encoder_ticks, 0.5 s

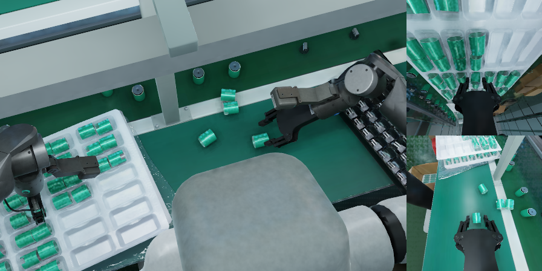R joints 1 64 -20 -110 20 15 62, 302 -179 24, 5 71 -71, 100 -8 0, 43. L joints 51 116 -26 -121 -20 54 -59, 277 364 37, -9 25 -96, -99 -13 6, 40. Camera -13 71 1050, 32 -10 -94, -29 -96 0
2059,2781,1823,796,2272,2224,2754,43,2630,3366,1754,672,1816,2657,1374,40

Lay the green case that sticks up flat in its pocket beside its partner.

2063,2775,1816,804,2266,2218,2759,42,2626,3359,1756,670,1819,2653,1375,17
